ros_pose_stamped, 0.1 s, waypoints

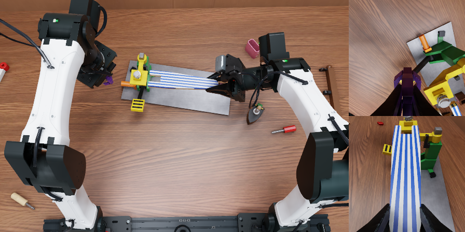R 373 -79 168, 11 86 -50, 99 -12 2, 30. L 382 205 213, 11 -6 -99, 81 -57 13, 9. Camera 27 32 912, 33 -1 -95, -2 -100 0
right_pose: {position: {x: 0.3735, y: -0.0792, z: 0.1680}, orientation: {x: -0.644, y: -0.580, z: -0.379, w: 0.323}}
right_gripper: {position: 0.0301}
left_pose: {position: {x: 0.3817, y: 0.2048, z: 0.2131}, orientation: {x: 0.887, y: 0.458, z: 0.035, w: 0.053}}
left_gripper: {position: 0.0086}

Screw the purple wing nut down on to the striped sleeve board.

right_pose: {position: {x: 0.3737, y: -0.0791, z: 0.1684}, orientation: {x: -0.642, y: -0.582, z: -0.379, w: 0.324}}
right_gripper: {position: 0.0000}
left_pose: {position: {x: 0.3853, y: 0.1740, z: 0.2354}, orientation: {x: 0.822, y: 0.563, z: 0.044, w: 0.080}}
left_gripper: {position: 0.0000}
